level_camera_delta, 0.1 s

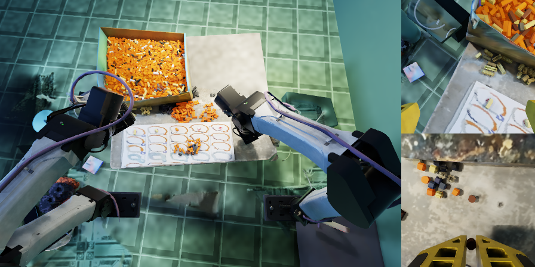R 154 677 194, 24 96 15, 44 3 -90, 7. L -286 595 193, -28 86 43, 84 0 54, 94. Camera 725, -1 97 25, 100 1 0

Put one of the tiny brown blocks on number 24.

R467506502497499498495 L500500500500500500501
